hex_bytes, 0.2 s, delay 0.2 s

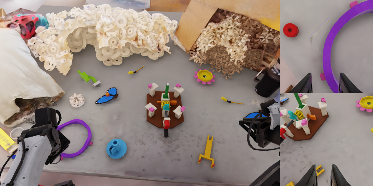R 362 573 327, -51 50 70, 85 14 51, 19. L -320 696 273, -28 94 20, 59 1 80, 34. Camera 752, 0 78 62, 100 0 0

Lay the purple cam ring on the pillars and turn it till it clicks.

8017FD7F87FC8107EBCF17FE7FA801800800800A60
